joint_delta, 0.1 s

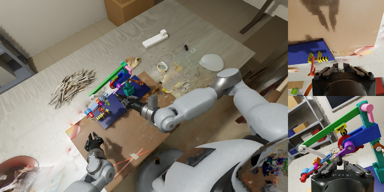R joints -19 58 -60 117 78 19 62, 504 51 241, 88 35 -32, 17 -87 -46, 16. L joints 7 -16 84 -123 95 13 50, 447 273 111, 77 -3 -64, 4 100 0, 15. Camera 138 129 960, 36 -24 -90, -55 -83 0

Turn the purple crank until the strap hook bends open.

R505500506508503499502484 L500500500500500500500499
